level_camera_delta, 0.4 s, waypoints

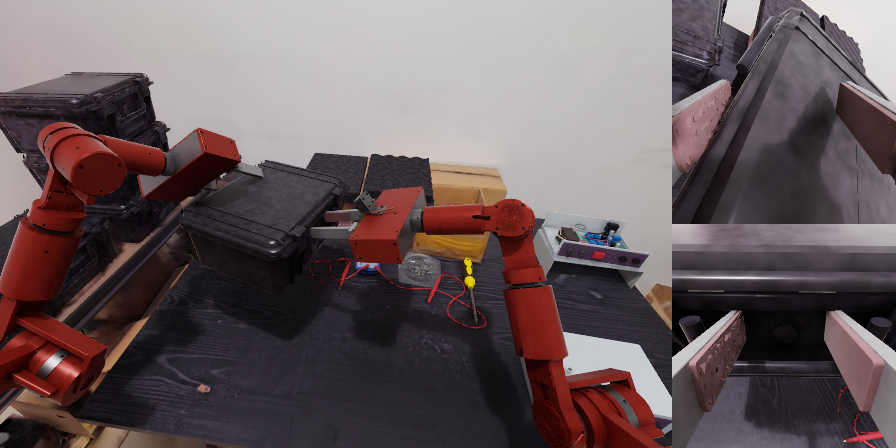R -22 346 476, -85 33 40, 43 1 90, 48. L -187 312 583, 46 54 71, 82 -56 -11, 65. Base. Head 0 35. Camera 623, 0 59 81, 100 0 0

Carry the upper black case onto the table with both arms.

R500500500500500500501 L500500500500500500489 B481504489 E500499
